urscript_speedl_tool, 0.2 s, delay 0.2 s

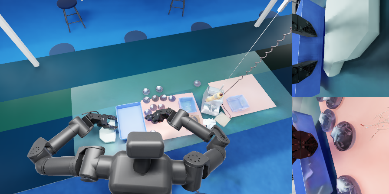R 30 1210 498, -68 71 17, -25 -1 -97, 0. L -199 1215 462, 70 71 13, -19 1 98, 61. Camera 1272, 2 87 50, 100 -2 0

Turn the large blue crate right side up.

speedl(in_tool([0.033, -0.010, 0.018, 0.00, 0.00, 0.00]), a=5) # right
rq_move(255) # right
speedl(in_tool([0.026, 0.001, 0.015, -0.02, -0.01, 0.00]), a=5) # left
rq_move(113) # left
